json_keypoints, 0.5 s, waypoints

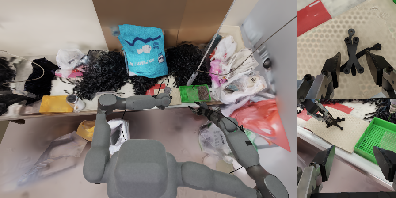R 457 -335 154, 64 50 -59, 61 -79 0, 59. L 566 -165 44, 47 -18 -86, -36 -93 0, 36. Camera 34 -12 1203, 40 0 -92, 4 -100 2
{"right": {"points": [380.6, -394.8, 225.0, 432.6, -303.7, 154.5, 481.2, -366.0, 154.1]}, "left": {"points": [509.5, -142.8, 147.4, 555.7, -190.6, 43.7, 575.8, -138.4, 43.7]}}

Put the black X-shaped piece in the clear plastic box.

{"right": {"points": [380.7, -394.7, 225.1, 432.3, -303.2, 154.7, 481.5, -366.2, 154.3]}, "left": {"points": [509.4, -143.2, 175.3, 554.1, -194.2, 71.6, 576.4, -136.3, 71.3]}}
